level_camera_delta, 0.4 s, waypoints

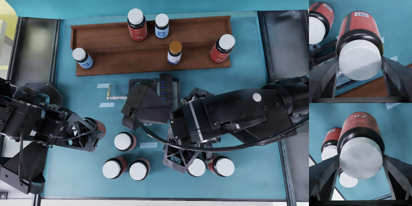R 56 419 28, 4 100 0, 41 -2 91, 49. L -198 454 38, -2 100 2, -90 -2 43, 47. Camera 676, -3 97 22, 100 3 0

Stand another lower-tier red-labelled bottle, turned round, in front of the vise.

R476505430500536503486 L484514444499539501488
